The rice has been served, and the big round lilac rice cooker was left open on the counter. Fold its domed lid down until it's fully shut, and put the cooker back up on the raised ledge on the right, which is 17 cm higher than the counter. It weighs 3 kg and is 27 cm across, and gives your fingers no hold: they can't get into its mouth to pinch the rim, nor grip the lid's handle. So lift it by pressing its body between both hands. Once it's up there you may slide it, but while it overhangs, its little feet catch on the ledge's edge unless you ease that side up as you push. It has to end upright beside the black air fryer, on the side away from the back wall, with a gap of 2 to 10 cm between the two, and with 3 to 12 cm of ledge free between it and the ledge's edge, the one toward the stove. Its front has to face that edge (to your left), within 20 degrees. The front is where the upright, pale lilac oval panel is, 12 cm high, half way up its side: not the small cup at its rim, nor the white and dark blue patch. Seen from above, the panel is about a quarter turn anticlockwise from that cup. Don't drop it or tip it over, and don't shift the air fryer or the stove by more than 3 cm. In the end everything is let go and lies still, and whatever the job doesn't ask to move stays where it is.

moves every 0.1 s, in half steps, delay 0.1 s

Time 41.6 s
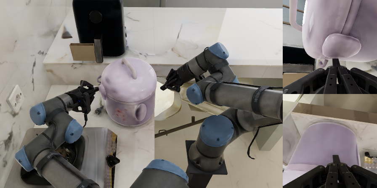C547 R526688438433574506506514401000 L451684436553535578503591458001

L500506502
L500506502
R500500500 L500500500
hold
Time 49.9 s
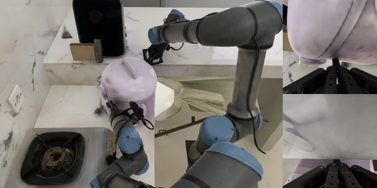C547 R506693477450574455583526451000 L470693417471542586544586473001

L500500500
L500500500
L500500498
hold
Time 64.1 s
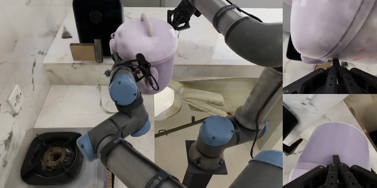C547 R531638475442575468570526433000 L482639426490542590538585464000

R507494511 L531492523
R510494513 L533492524
R510496513 L533492524
R507496509 L531494521
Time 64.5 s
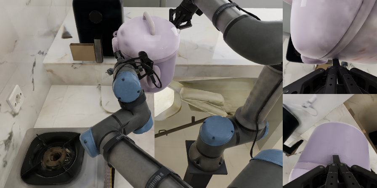C547 R534638477442575468570526434000 L485639429490542590538585464000

R507496509 L531494521
R507496509 L531494521
R510496513 L533494524
R510496513 L533494524
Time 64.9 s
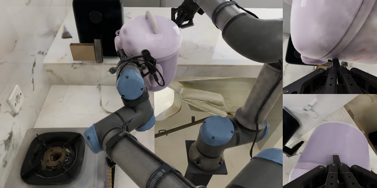C547 R536638479442575468570526434000 L487639431490542590538585464000

R507498509 L529494521
R505498509 L529492521
R507498511 L531494523
R510496515 L533494524
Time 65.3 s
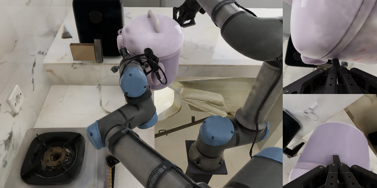C547 R538638482442575468570526434000 L489639434490542590538585464000

R510498513 L533496524
R505496509 L529494521
R507498509 L529496521
R507496511 L531494521
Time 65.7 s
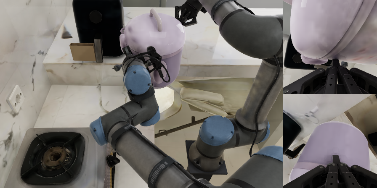C547 R540639485442575468570526434000 L492640436490542590538585464000

R510498513 L533494524
R510498513 L533494524
R507498509 L531494521
R505498509 L531496521
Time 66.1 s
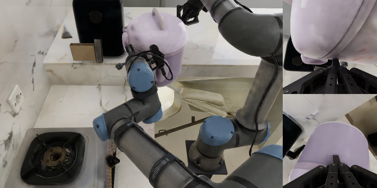C547 R543639488442575468570526434000 L494640439490542590538585464000

R505496511 L529494521
R508498515 L533496524
R510498515 L533494524
R505498509 L529494521
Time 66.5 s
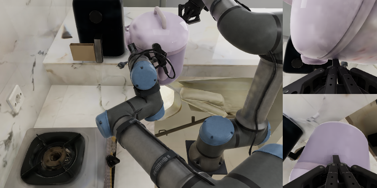C547 R545639490442575468570526434000 L496640442490542590538585464000

R505498509 L529494521
R505498511 L529496523
R508498515 L531496527
R506498515 L531496525
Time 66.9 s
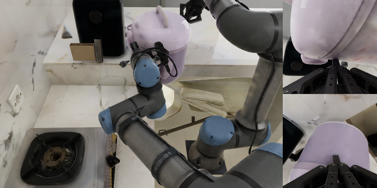C547 R547639493442575468570526434000 L498641444490542590538585464000

R503498512 L529494521
R503498512 L529494521
R503498512 L527494523
R506498515 L529496527
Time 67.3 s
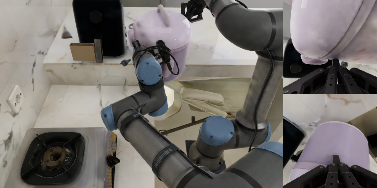C547 R549640496442575468570526434000 L500641448490542590538585464000

R506498515 L529496527
R503498512 L527496523
R501498512 L527496521
R502498514 L527496523
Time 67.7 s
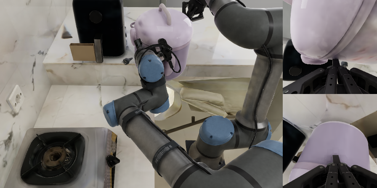C547 R550640499442575468570526434000 L502641450490542590538585464000

R502498518 L529494527
R502498518 L527494527
R501498512 L527494523
R501498512 L527496521
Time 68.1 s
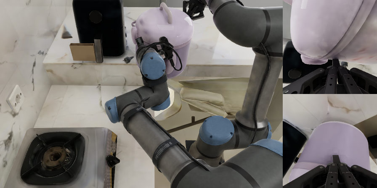C547 R552640502442575468570526434000 L503641454490542590538585464000

R500498514 L527496523
R500498518 L527496525
R500498518 L527496527500502500500
R500498514 L527496523
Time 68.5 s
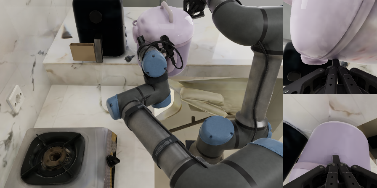C547 R553640506442575468570526434000 L504642457490543590538585464000

R498498514498498502500 L525496523
R498500514 L525496523502502500500
R498500518 L527494525
R498500518498498502500 L527496525
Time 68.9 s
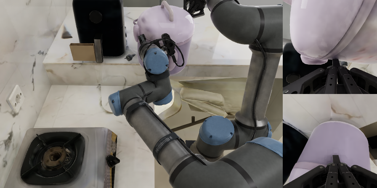C547 R553641509442574467571526434000 L505642460489543590538585464000

R496498515 L527496521502502500500
R496498515 L525496523
R496498517500498500500 L525494523502500500500
R496498519 L525494525
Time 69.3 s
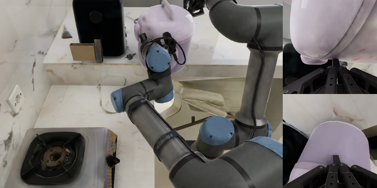C547 R554641512442574466571526435000 L506643463488543589539585464000

R496498519 L527496525
R494498515498498502500 L523496524
R496498517 L525496523502502502500
R496500517 L527496523
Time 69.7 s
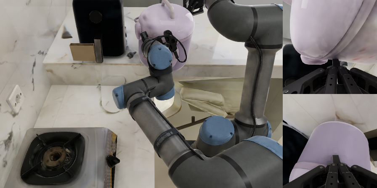C547 R554642517443574466572526436000 L507643467487543589539585465000

R496498519498498500500 L527496525502500500500
R496498517 L525496525
R496498515498496502500 L525496523
R494500515 L525496521
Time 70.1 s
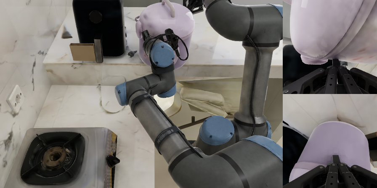C547 R554642520443575465573526437000 L508644470486543589539585465000

R496500517 L527496523502502500500
R496498519 L527496525
R496498519498498500500 L525496525502500500500
R494498515 L525496521
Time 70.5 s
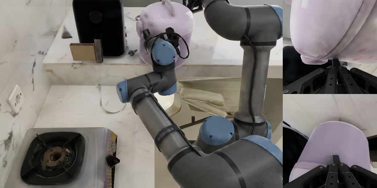C547 R555642524443574464574526437000 L509644473485543589540585466000

R496498515 L525496523
R494498515 L523496524
R494498519500498502500 L525496525
R496500517 L527496523502502500500
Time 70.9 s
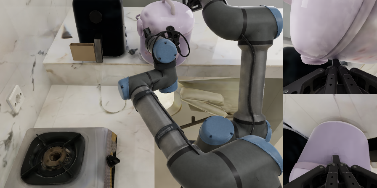C547 R555643528444574464574526438000 L510644476484543589540585466000

R496500517 L527496525
R498500516 L525496525
R496500517498498500500 L525498525502502500500
R497498508 L524496519
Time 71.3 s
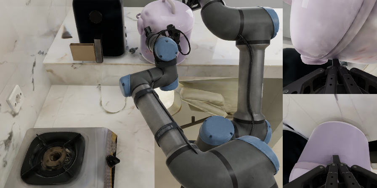C547 R555643531444575464575526439000 L510645479483543589540585466000

R495502509 L524498517
R493504509 L522500520
R493504511 L524502519
R493502507 L522502518
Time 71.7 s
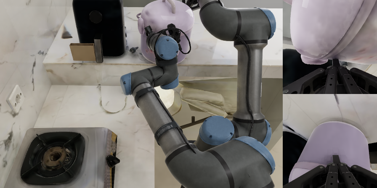C547 R555644534445575463575526439000 L511646482483543589541585467000

R493504507 L524502515
R494504505 L522502516
R494504505 L524502513
R496502500 L521500510
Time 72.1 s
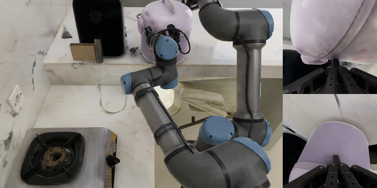C547 R555646536445575463575526439000 L511647484483543589541585467000

R496502500 L519498506
R498500498 L513500505
R500502498 L508502503
R500500500 L504500500
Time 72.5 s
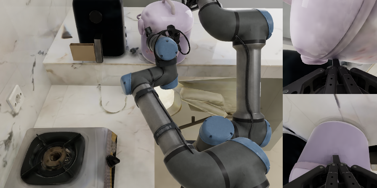C547 R556646536445575463575526439000 L511648484483543589540585467000

R502498502 L500504498
L500504498
R502494502 L493496495
R502488504 L493488493
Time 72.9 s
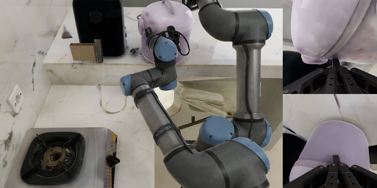C547 R556646536444574463575526439000 L511648484484542589540585467000

R502488504 L493486491
R505492506 L493488491
R505492506 L491490489
R507490509 L491486489
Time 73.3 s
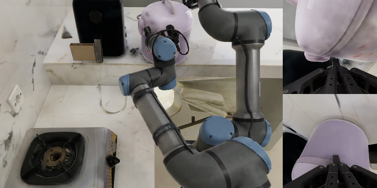C547 R556643537444574463575526439000 L510646482484542589540585467000

R505494506 L493490493
R504500504 L498496496
R500504500 L498500500
R500504500 L500502502
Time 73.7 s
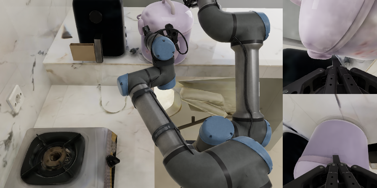C547 R557642538444574463575526439000 L509645481484542589540585467000

R500504500
L500500500
L500500500
hold
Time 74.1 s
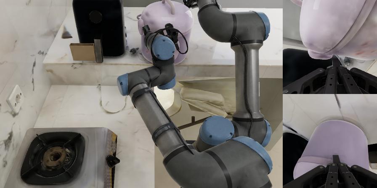C547 R557643538444574463575526439000 L509644481484542589540585467000

hold
hold
hold
hold
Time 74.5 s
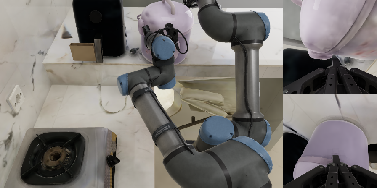C547 R557643538444574463575526439000 L509644481484542589540585467000

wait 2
R508496501502498498500 L497494490
R516490500503496494500 L496486482
R522486499505494491500 L493478475
R522488499505494491500 L493474475
R516492500505496493500 L494478479
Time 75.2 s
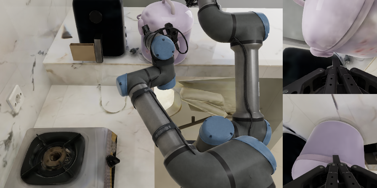C547 R560640537449578463578524442000 L508642478484542589540585467000

R516492496505496493500 L494478479
R517490492505496493500 L494478479
R519484488505494491500 L493476475
R519484488505494491500 L493476475
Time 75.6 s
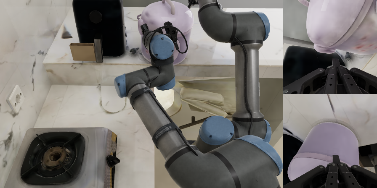C547 R563638537453581464580523445000 L507639474484542589540585467000

R519484488505494491500 L493476473
R519482488505494491500 L491476475
R519484488505494491500 L493476475
R515486490505496493500 L494480479
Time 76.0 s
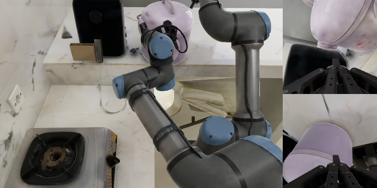C547 R567635534459585465584519449000 L505634469484542589540585467000

R531470468512490485500 L481460454502502500500
R546452446517484476500 L466440429502506500500
R539434419521480469500 L452422411500508500540
R518432411519482472500 L450424413500508502540
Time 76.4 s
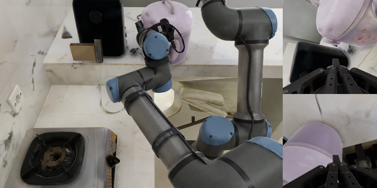C547 R574628526474592471590512457000 L500625458487542590539585466001

R489432405517484476500 L448426413500508500540
R475432406516486478500 L448428413500508500540
R465434405514486478500 L448426413500508500540
R465434405514486478500 L450428413500508500540
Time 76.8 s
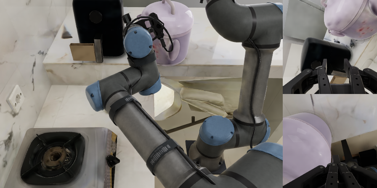C547 R571615508491597479594502467000 L490612443492542590537585464052

R465436403514486478500 L450428413500508500536
R465436403516486478500 L450428411500508500524
R465436403516486478500 L448428413500508502511
R465434403516486478500 L448428411500508500500
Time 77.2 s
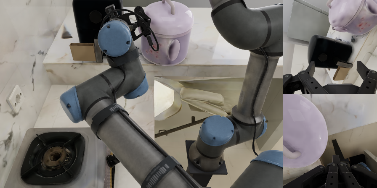C547 R565603490506599489596491475000 L481599427497542591535585462088

R465434403514486478500 L448426413500508500500
R465436405514486478500 L450424413502508500500
R465436405514486478500 L450426415502508502500
R463434406514486480500 L450426413500508500500
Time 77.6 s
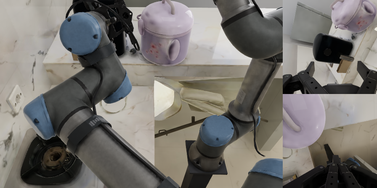C547 R559592474519598497596481482000 L472588413501542591534585460088

R463434406514486480500 L450426413500508500500
R465434405516486478500 L450426413500508500500
R465434405516486478500 L450426413500508502500
R463434406516486478500 L450426413500508502500
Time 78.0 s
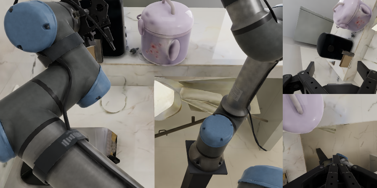C547 R553580457532594508594469488000 L463575397506542591532585459088

R475458440509492487500 L468454445
R487484477503496494500 L483486478
hold
hold
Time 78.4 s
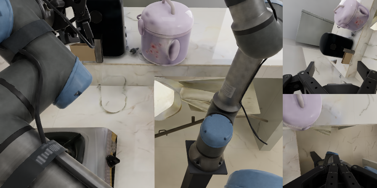C547 R549573447538591515592463491000 L457566388508542591530586458088

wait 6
R498502502
R491510509502500498500
R480524518503498494500
R469538528505496489500
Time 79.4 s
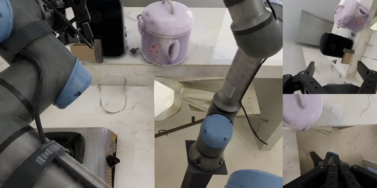C547 R548575448539591515592462491000 L457567388508542591530586458088

R462552535507494487500
R456566541508492485500
R453580544510490483500
R449594544510488481500
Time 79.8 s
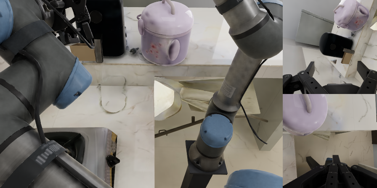C547 R539587456547585522588453493000 L457567388508542591530586458088

R451608544512488479500
R454620541514488478500
R460630539513486476500
R468636534514484478500
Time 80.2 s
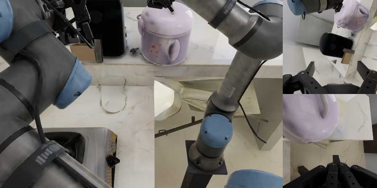C547 R530609464557576533581441495000 L457567388508542591530586458088

R477642529513482476500
R487644524516482478500
R496644519516482478500
R508638515514482480500
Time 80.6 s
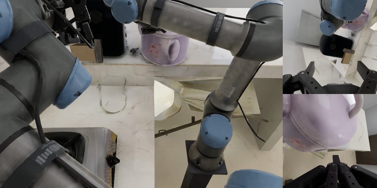C547 R527636469563563546572430498000 L457567388508542591530586458088

R517632510512482483500
R523622507512482483500
R528610503512484485500
R530596503511486487500
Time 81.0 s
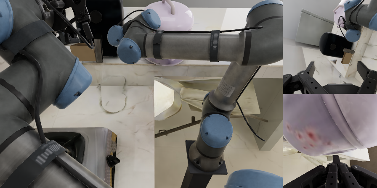C547 R531659471564551558563422500000 L457567388508542591530586458088

R530580501509488489500
R526564501507488491500
R520546500505492493500
R514528498502494498500
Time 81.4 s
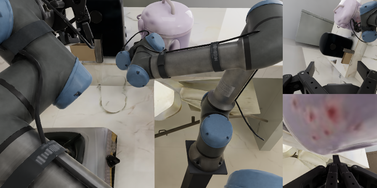C547 R536672471562545564558418501000 L457567388508542591530586458088

R506512499
hold
hold
hold
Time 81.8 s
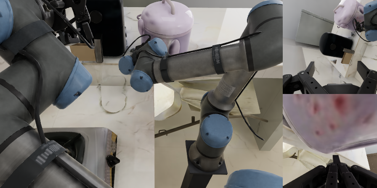C547 R537674471562544565558418501000 L457567388508542591530586458088

hold
R499498506
R499500512
R502500518
R502502516
R502500514
R499498510
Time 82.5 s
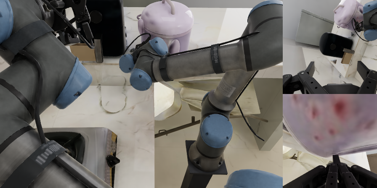C547 R537674474561544565558418501000 L457567388508542591530586458088

R501496510
R501496510
R501496510
R499494508
